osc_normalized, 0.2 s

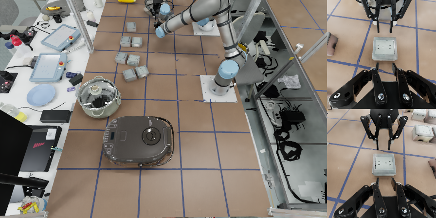R 469 -399 49, -9 49 -87, 99 17 0, 43. L 443 -265 48, 8 -49 -87, -99 -17 0, 44. Camera 469 1124 1033, -4 -48 -87, -100 0 5

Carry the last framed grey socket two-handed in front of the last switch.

[0.002, 0.004, -0.019, 0.000, 0.000, 0.000, 0.01, -0.002, -0.005, -0.022, 0.000, 0.000, 0.000, 0.01]
